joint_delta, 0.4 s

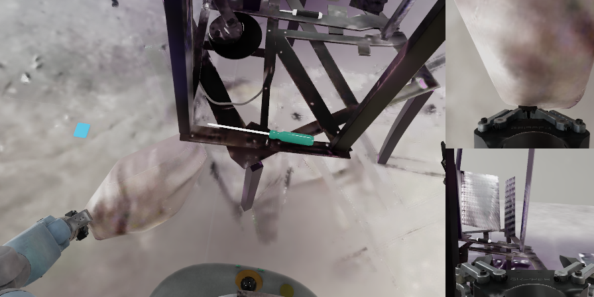R joints -95 62 73 135 41 -33 -23, 421 -327 742, 94 26 -23, 27 -96 1, 104. L joints 46 -46 42 -34 -25 -2 7, 244 535 58, 26 7 -96, -74 -63 -25, 0. Camera 120 59 1384, 32 5 -95, 16 -99 0

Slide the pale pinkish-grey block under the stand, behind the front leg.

L496427511568524518427500
